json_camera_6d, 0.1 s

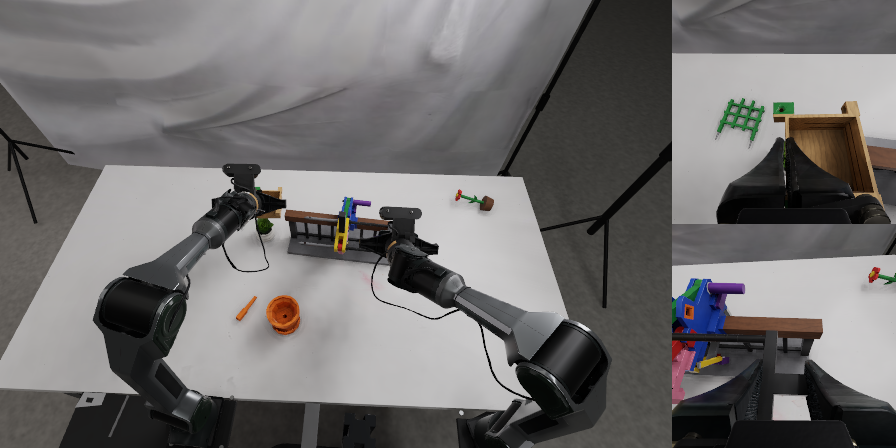R 134 31 853, 5 -20 98, 100 8 -4, 33. L -198 -58 918, -3 -14 99, 100 1 3, 3. Camera 910, 0 -57 -82
{"right": {"position": [0.134, 0.031, 0.853], "rotation": [0.076, -0.977, -0.199, 0.996, 0.085, -0.038], "gripper": 0.033}, "left": {"position": [-0.198, -0.058, 0.918], "rotation": [0.011, -0.990, -0.142, 0.999, 0.006, 0.035], "gripper": 0.003}}

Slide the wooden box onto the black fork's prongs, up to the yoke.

{"right": {"position": [0.135, 0.031, 0.853], "rotation": [0.076, -0.977, -0.199, 0.996, 0.085, -0.038], "gripper": 0.019}, "left": {"position": [-0.175, -0.010, 0.876], "rotation": [0.069, -0.981, -0.179, 0.996, 0.079, -0.049], "gripper": 0.000}}
